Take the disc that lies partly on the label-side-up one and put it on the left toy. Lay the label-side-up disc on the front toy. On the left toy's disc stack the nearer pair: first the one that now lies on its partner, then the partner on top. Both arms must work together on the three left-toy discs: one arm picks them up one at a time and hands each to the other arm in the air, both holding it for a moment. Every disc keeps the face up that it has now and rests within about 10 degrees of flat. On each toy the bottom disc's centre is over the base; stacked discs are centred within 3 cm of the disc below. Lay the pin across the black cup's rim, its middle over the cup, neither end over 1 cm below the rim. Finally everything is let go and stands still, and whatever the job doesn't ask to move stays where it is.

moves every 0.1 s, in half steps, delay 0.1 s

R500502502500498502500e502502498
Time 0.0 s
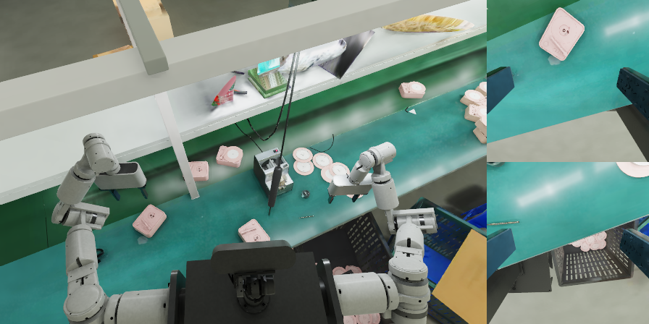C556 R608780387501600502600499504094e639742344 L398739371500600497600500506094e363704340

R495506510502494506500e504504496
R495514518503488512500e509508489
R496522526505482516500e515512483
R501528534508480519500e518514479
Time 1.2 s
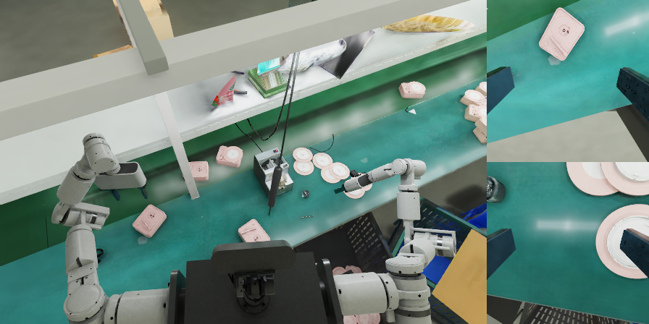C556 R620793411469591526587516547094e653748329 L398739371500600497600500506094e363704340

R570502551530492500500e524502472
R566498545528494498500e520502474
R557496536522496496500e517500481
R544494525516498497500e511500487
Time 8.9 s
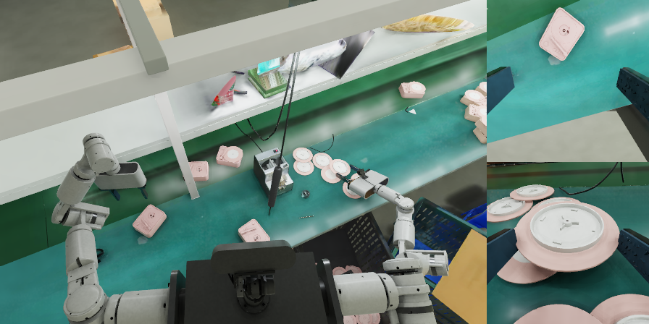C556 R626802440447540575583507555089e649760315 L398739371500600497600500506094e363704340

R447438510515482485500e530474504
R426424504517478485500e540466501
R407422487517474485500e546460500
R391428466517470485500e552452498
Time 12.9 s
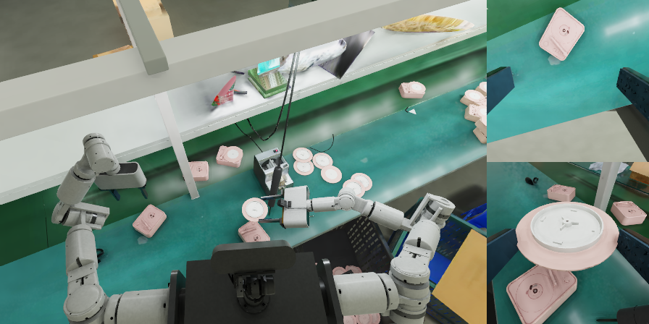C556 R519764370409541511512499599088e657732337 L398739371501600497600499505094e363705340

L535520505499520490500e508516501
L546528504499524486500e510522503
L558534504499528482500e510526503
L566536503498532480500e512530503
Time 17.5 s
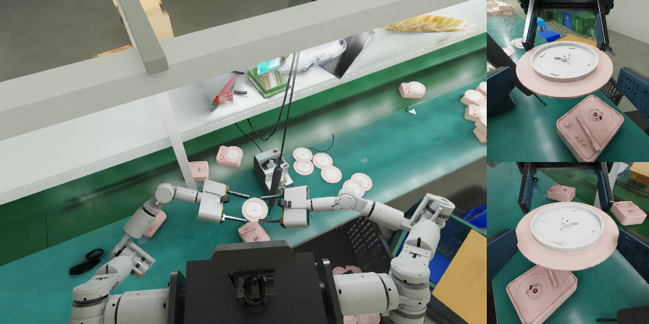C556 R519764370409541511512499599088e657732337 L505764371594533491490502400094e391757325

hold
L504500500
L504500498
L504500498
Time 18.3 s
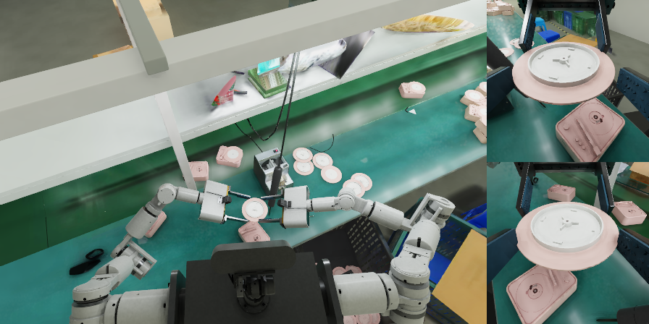C556 R519764370409541511512499599088e657732337 L507765371594533491490502400094e392757325

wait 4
L500500500502500498495
L500500500502500498495
L500500500500500500494
L500500500500500500494
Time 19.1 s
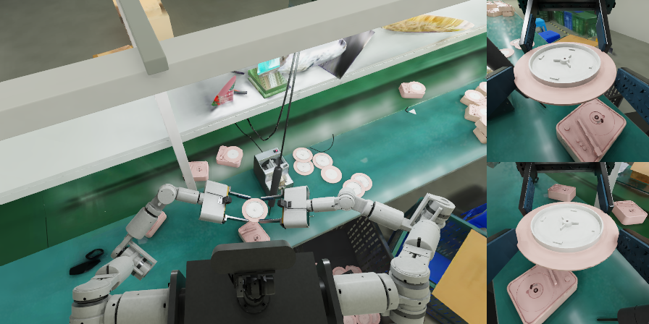C556 R519764369410541511512499599088e657732337 L507765371594532492490503400090e393758325

L500500500500500500494
L500500500500500500495
L500500500500500500495
L500500500500500500507
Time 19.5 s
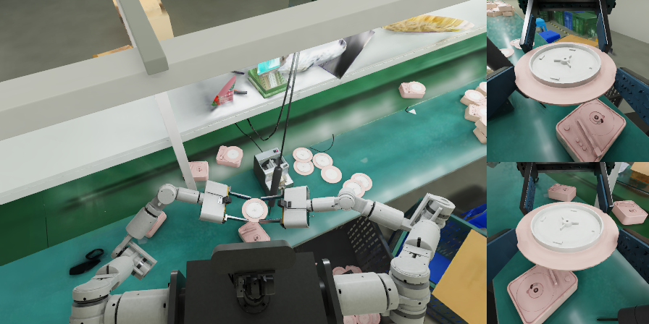C556 R519764369410541511512499599088e657732337 L507765371594532492490502400088e393758325

hold
hold
hold
R500500500500500500514 L500500500500500500504
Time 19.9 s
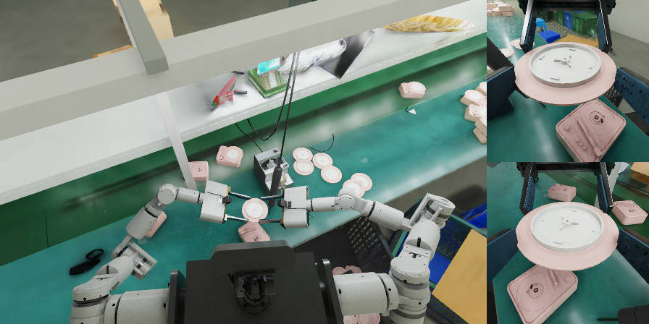C556 R519764369410541511512499599088e657732337 L507765371594532492490502400088e393758325

R500500500500500500507
hold
hold
hold
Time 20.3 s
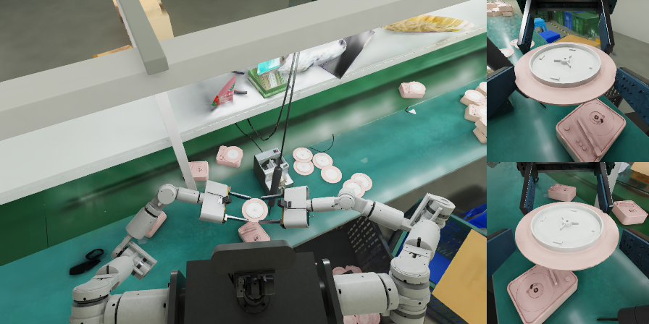C556 R519764369410541511512499599094e657732337 L507765371594532492490502400088e393758325

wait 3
R502500500
R506500500
R508500499
R506500500
R506498500
R506496498e508482503
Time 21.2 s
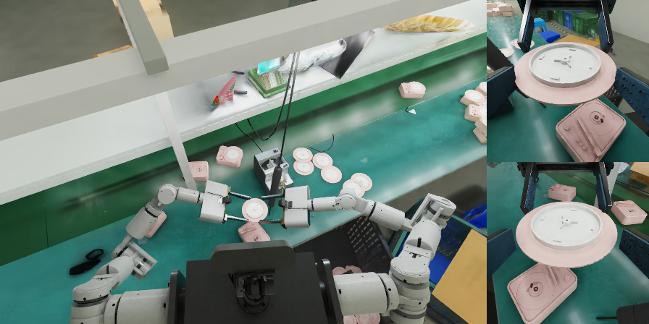C556 R520764369409541511512499599094e657732337 L507765371594532492490502400088e393758325

R504496498e508480505
R504496502
R504498502
R504498500
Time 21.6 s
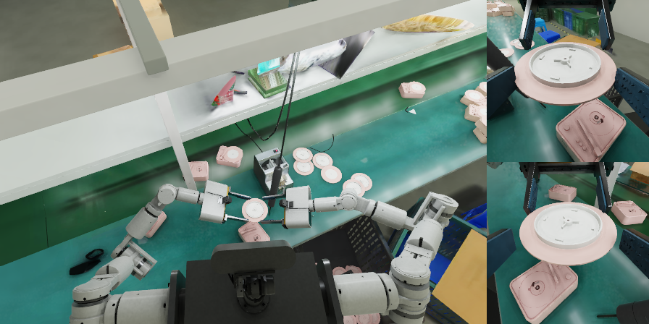C556 R521763369409541511512499599094e658729337 L507765371594532492490502400088e393758325

R504496500
R506496500
R504496500
R504498500e506484504
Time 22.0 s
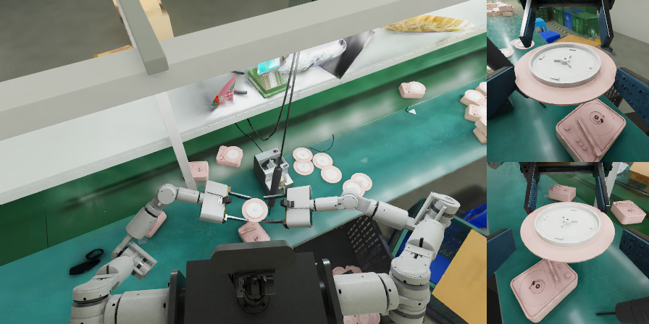C556 R522763369409541511512500599094e659729337 L507765371594532492490502400088e393758325

R504498500e506482506
R504496500
R504498500
hold
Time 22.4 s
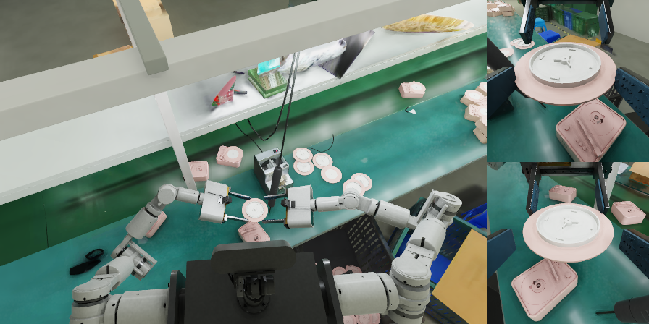C556 R522762369409541511512499599094e660726337 L507765371594532492490502400088e393758325

hold
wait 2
L488506505498498498500e494502494
L451524520494490496500e472512474
L402550534488480495500e444522448
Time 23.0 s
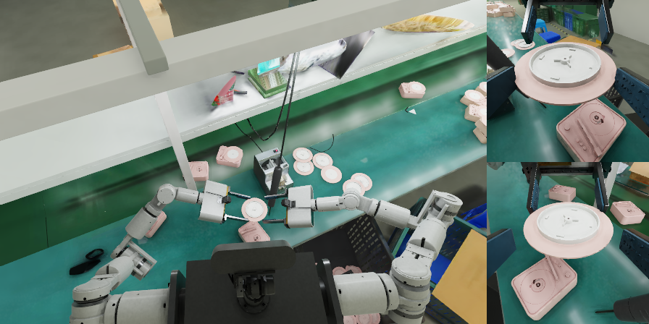C556 R523762369409541511512499599094e660726337 L505766372595531493492501400088e390758323

L353572543483470493500e420526422
L309582543483462493500e402520399
L276584535488456497500e395508384
L255574523492454501500e392492378
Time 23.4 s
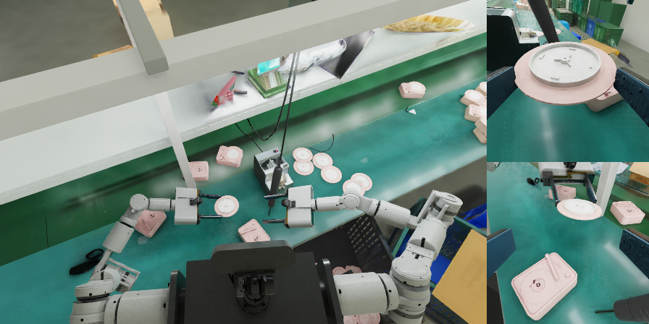C556 R523762369409541511512499599094e660726337 L471780381596527513515492402088e374762306

L248556509496456506500e399474381
L257534498503460510500e409458391
L281512491507466514500e421450406
L319494488507472514500e438450424
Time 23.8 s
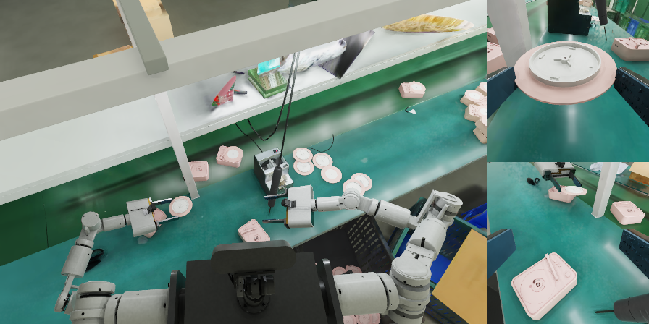C556 R523762369409541511512499599094e660726337 L420790383586530541545494411088e355757284

L367484488507480514500e456458445
L425488492505490508500e474472470
L472496496e489488491
L494500498
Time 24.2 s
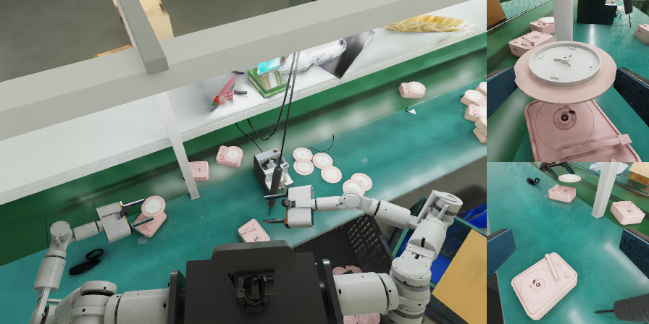C556 R523762369409541511512499599094e660726337 L396787381578534553556501417088e346749273

L500500500
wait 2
L500506500
L500512500
L500514500
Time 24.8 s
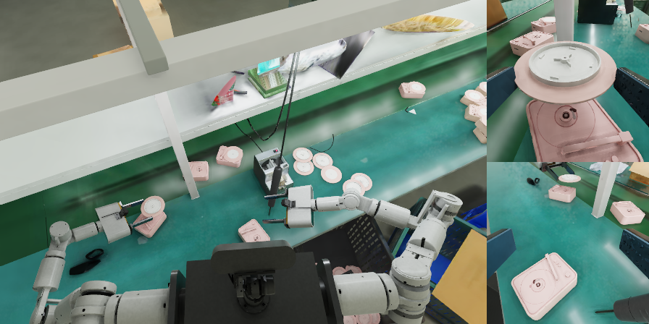C556 R523762369409541511512499599094e660726337 L396788381578534553556501417088e346749273

L500512500
L500512500
L500510500
L500508500
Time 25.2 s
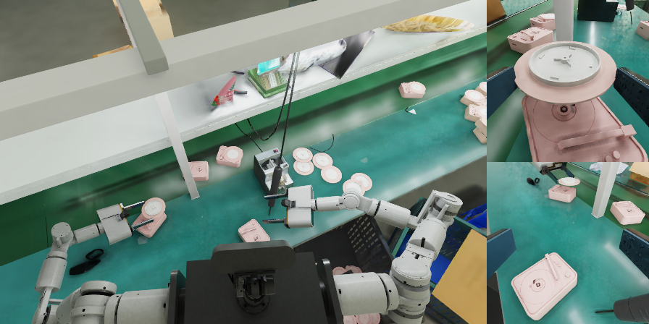C556 R523762369409541511512499599094e660726337 L396791381578534553556501417088e347750273

L502508500
L502508500
L500506500
L500506500
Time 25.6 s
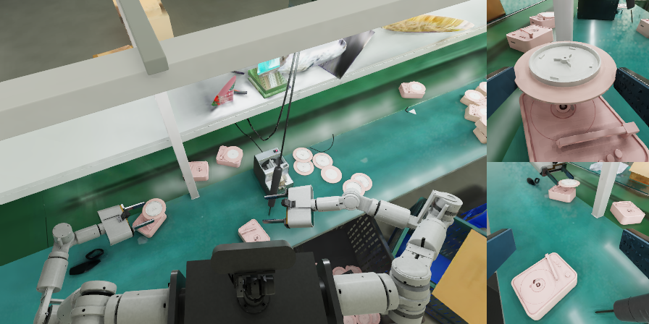C556 R523762369409541511512499599094e660726337 L396793380578534553556501417088e347751273

L500504500
L500504500
L500504500
L502504500
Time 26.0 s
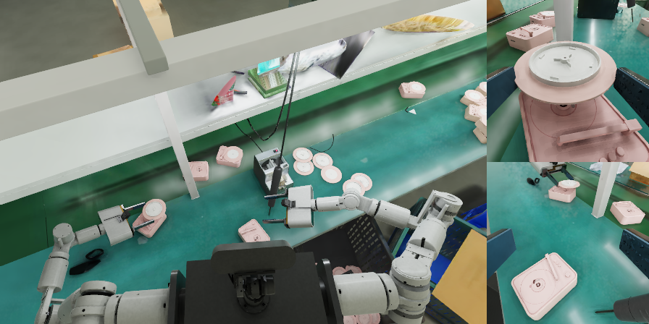C556 R523762369409541511512499599094e660726337 L396794380578534553556501417088e348751274

L502504500
L500504500
L500504500
L500504500
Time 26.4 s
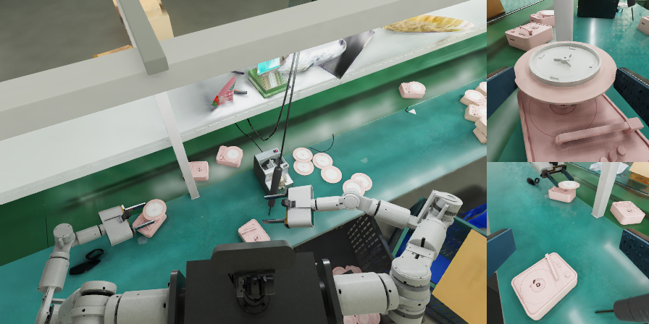C556 R523762369409541511512499599094e660726337 L396795380578534553556501417088e348752274

L500504500
L500504500
L500506500
L500504502
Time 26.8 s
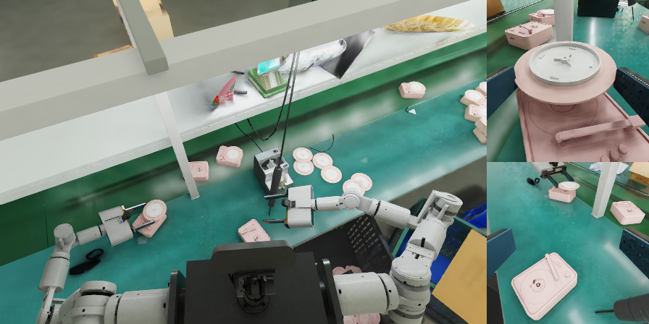C556 R523762369409541511512499599094e660726337 L396796380578534553556501417088e348752274

L502500502
hold
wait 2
L502504502
L502508502500500502500
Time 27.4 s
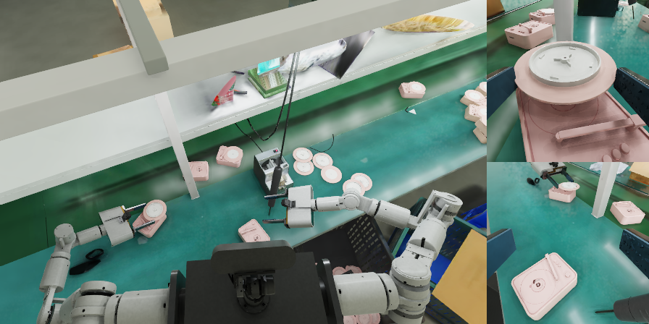C556 R523762369409541511512499599094e660726337 L396796381578534553556501417088e349752274

L502508502
L500508502
L500504500500500500514
L500500500500500500506
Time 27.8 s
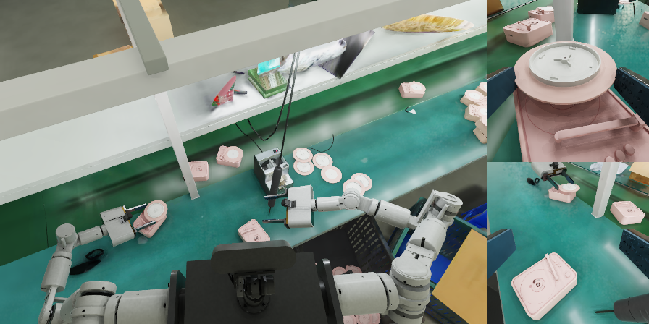C556 R523762369409541511512499599094e660726337 L396798381578535553556501417089e349753275

hold
hold
hold
hold
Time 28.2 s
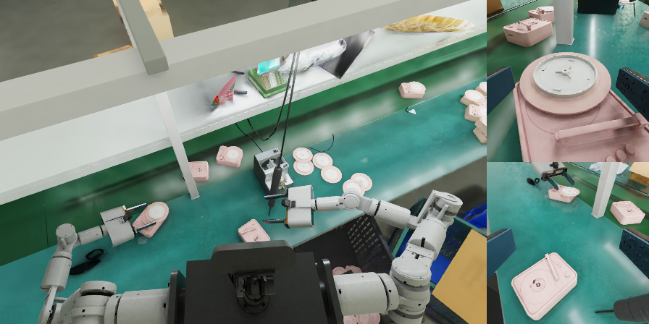C556 R523762369409541511512499599094e660726337 L396798381577535553556501417093e349753275

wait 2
L496496496
L492494495
L494486496
L496476496
L498472496
L498472498
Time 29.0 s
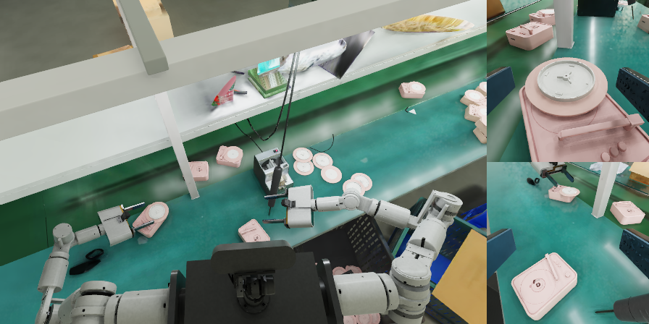C556 R523762369409541511512499599094e660726337 L395794380578535553556501417093e348751274

L496472498
L496472498
L498482498
L498494498
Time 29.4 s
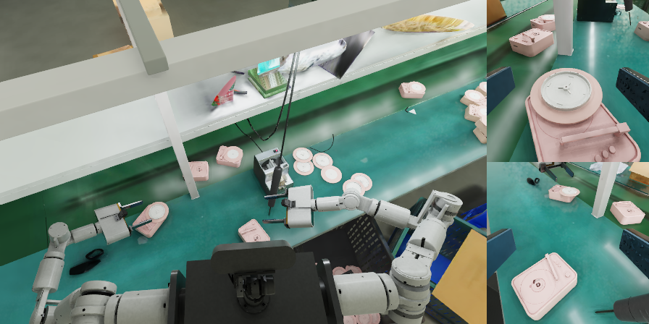C556 R523762369409541511512499599094e660726337 L395788380578535553556501417093e346749272

hold
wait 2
R544526521487508487500e518476495
R649570559459528463500e554426478
R735578580440548452500e579394456
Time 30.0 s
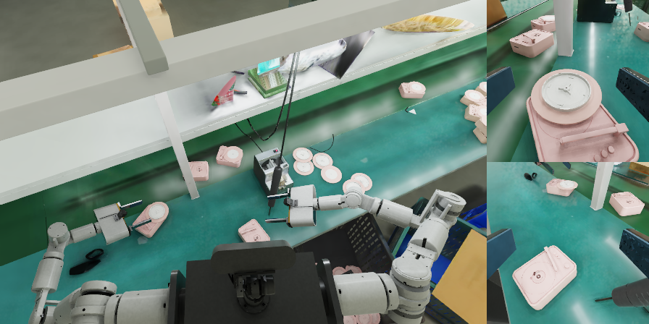C556 R531766372414549512517507598094e663723336 L394788380577535553556502417093e345749272

R705544561451544464500e563414453
R594512527479520486500e526462476
R518500503
hold
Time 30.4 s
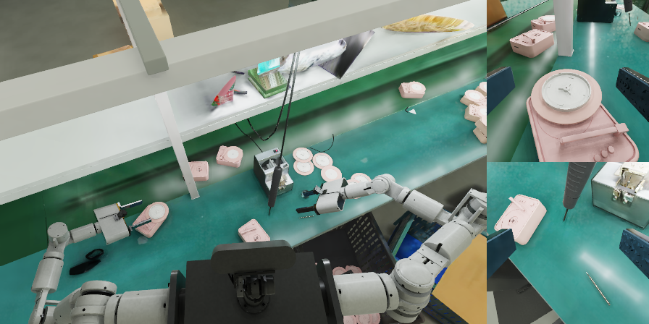C556 R562775382429569514542527587094e673709329 L394788380577535553556502417093e345749272

hold
hold
R503504510500502498500e496500504
R515516533500506494500e491504511
R529532560499510488500e484508521
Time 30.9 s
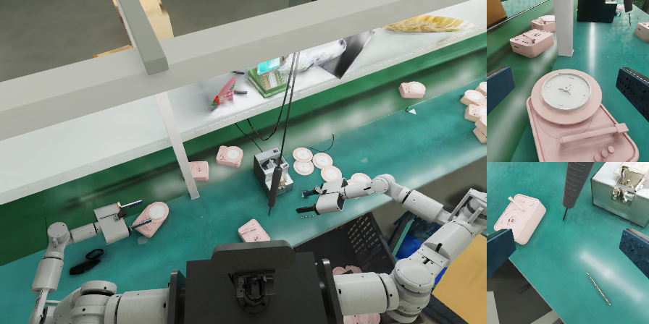C556 R563776383429569514544527586094e672709330 L394788380577535553556502417093e345749272

R545542585498516480500e474510530
R558550604498520476500e467512537
R571554617496524474500e459514541
R583556616494530472500e453514546
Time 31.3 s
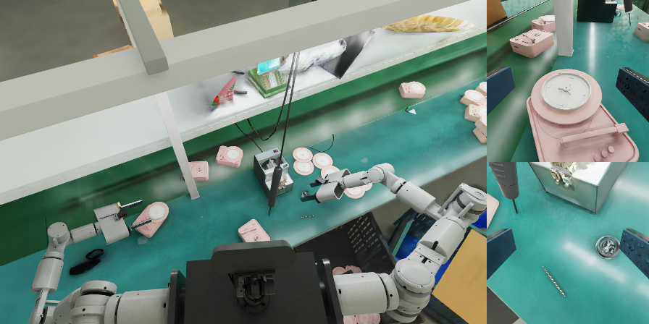C556 R574786402443579521558520579094e667711337 L394788380577535553556502417093e345749272

R591556609490534471500e449514546
R597554595486538471500e445512546
R596550577484540473500e445510542
R592548555484538475500e445510538
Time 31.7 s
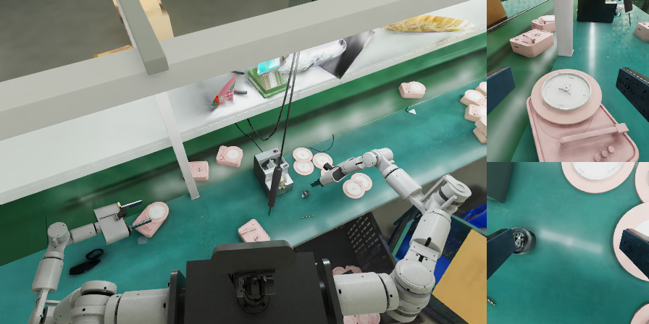C556 R595798424468591526580512558094e656714346 L394788380577535553556502417093e345749272

R585542534482536477500e446508534
R573536516482532479500e450506530
R556526504485528485500e458504523
R540520495487522489500e469502516
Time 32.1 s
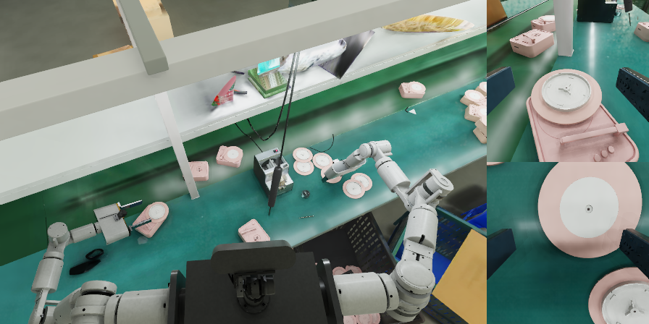C556 R613806431489598519594503535094e646715352 L394788380577535553556502417093e345749272

R522512496491512493500e479502512
R506504500e490500505
hold
hold
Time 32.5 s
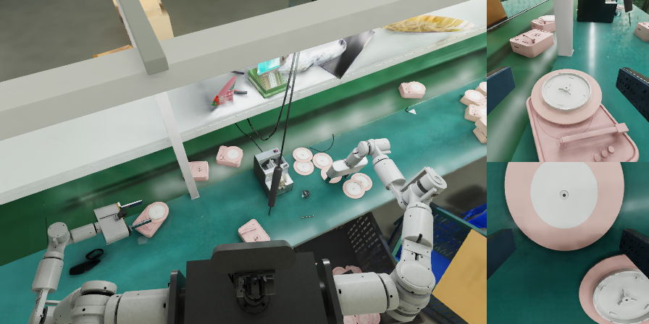C556 R617808430495599515596501527094e642716354 L394788380577535553556502417093e345749272

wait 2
R500506498
R498510498
R498512498500500498500
R498510498
R498510500
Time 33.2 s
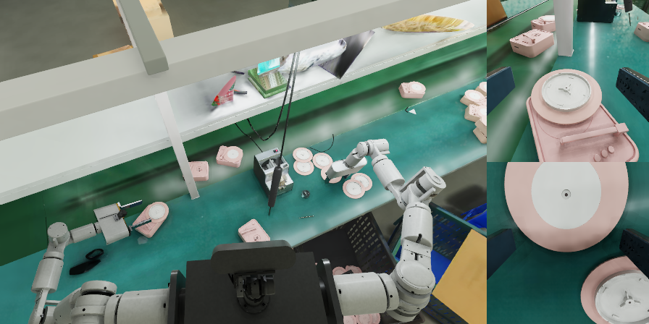C556 R616809430495599515596500527094e642716355 L394788380577535553556502417093e345749272

R500510500
R500508500
R500506500
R500504500
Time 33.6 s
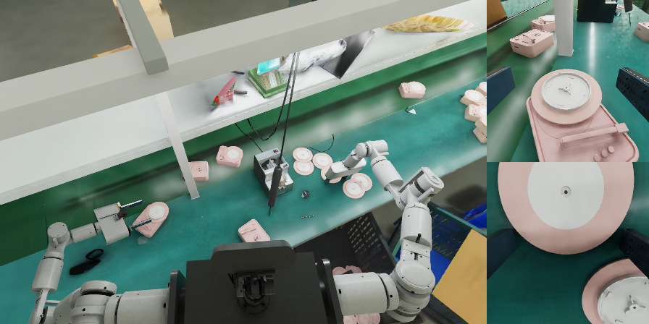C556 R617811430496599515596500526094e641717355 L394788380577535553556502417093e345749272

R498502502
R498502504
R498502504
R498500504
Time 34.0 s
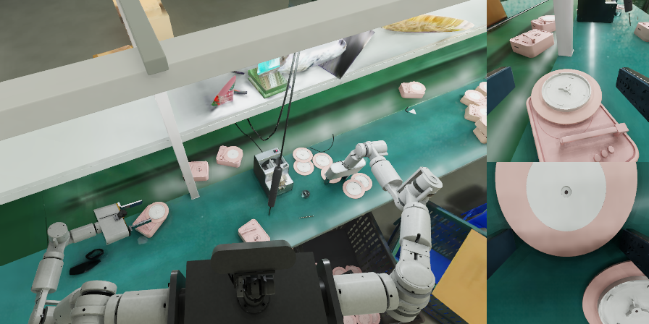C556 R616812430496599515596500527094e640717355 L394788380577535553556502417093e345749272

R498500504
R498500506
R498500506
R498500504
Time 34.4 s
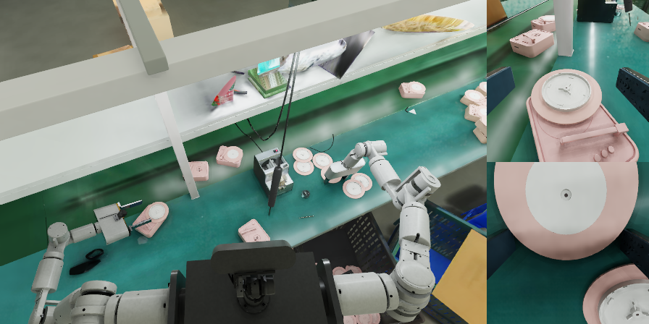C556 R616812431496599514596500526094e639717356 L394788380577535553556502417093e345749272

R498500504
R498500504
R498500504
R500502502
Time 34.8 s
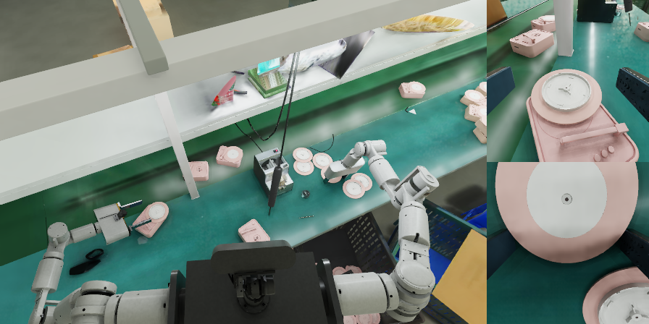C556 R616812432496599514596500526094e638717356 L394788380577535553556502417093e345749272

hold
R498502502
hold
hold
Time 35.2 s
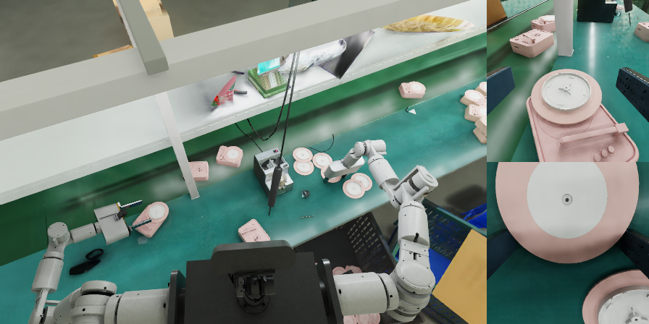C556 R616812432496599515596500526094e637717356 L394788380577535553556502417093e345749272

hold
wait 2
R500500502
R500500504502500498500
R498500504504500500500
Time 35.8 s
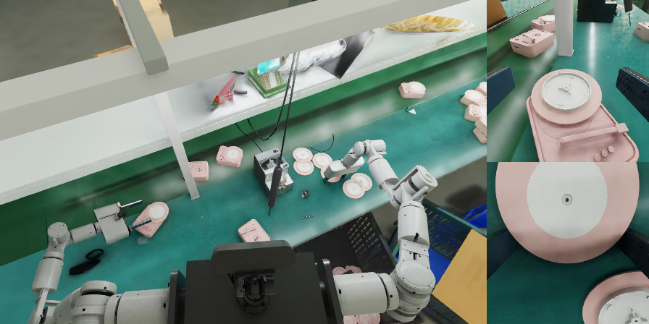C556 R616812433496599515596500527094e637717357 L394788380577535553556502417093e345749272

R500498504
R502500502
hold
R500502500
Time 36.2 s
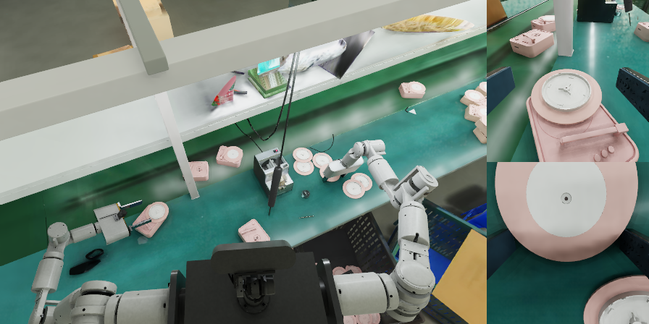C556 R615812434496599517596499527094e637717356 L394788380577535553556502417093e345749272

R500502502
hold
hold
hold
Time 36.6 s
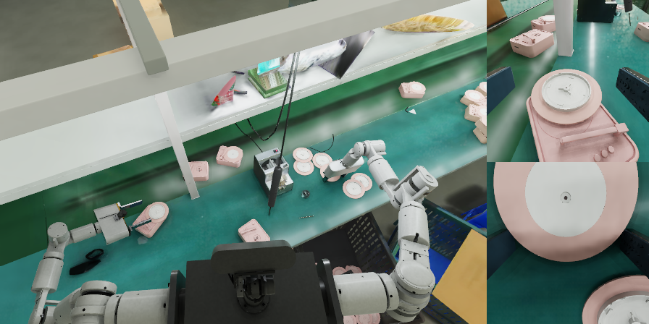C556 R616812434496599516596500527094e637717356 L394788380577535553556502417093e345749272

hold
R500498502504500500500
R498494504506500500500
R500498504
hold
R498500502
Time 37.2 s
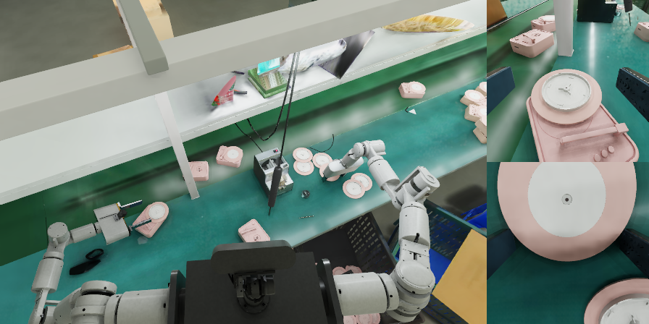C556 R615812434496598519596499527094e638717356 L394788380577535553556502417093e345749272

R498502500
hold
hold
hold
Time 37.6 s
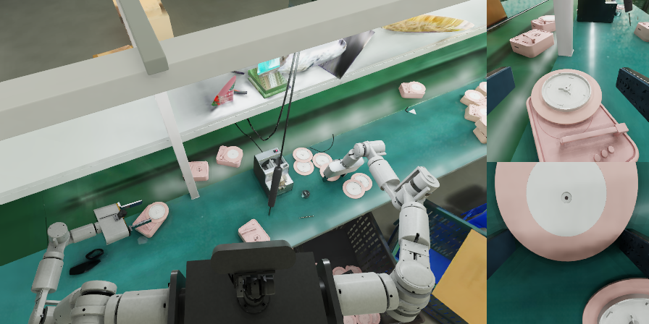C556 R615812434496598519596499527094e638718356 L394788380577535553556502417093e345749272

hold
hold
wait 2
R500498504504500500500
R502494506
